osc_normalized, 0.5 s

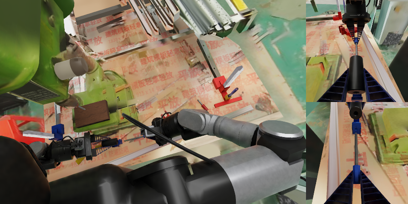R 179 -159 53, 7 76 -65, 100 -10 -1, 16. L 199 13 96, -11 -93 -34, -99 12 1, 32. Camera 74 -247 843, 31 1 -95, -31 -94 -11

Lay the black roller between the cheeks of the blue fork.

[0.000, 0.000, 0.000, 0.000, 0.000, 0.000, 1.00, -0.002, 0.004, -0.044, 0.000, 0.000, 0.000, 1.00]
